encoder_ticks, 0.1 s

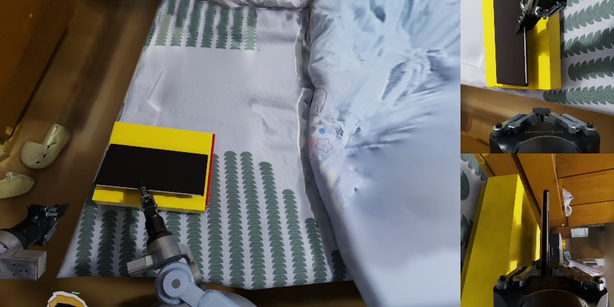R joints -51 86 -25 91 -74 -34 -8, 515 168 120, 91 37 -21, 24 -3 97, 12. L joints -8 1 55 -125 3 24 37, 441 329 185, 57 -10 -82, -81 15 -57, 0. Camera 300 1 873, 37 -12 -92, -5 -99 11
1469,3022,1759,3079,1208,1656,1955,12,1962,2063,2676,628,2085,2325,2466,0

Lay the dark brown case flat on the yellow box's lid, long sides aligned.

1467,3023,1758,3071,1208,1659,1964,0,1962,2063,2676,628,2085,2325,2466,0
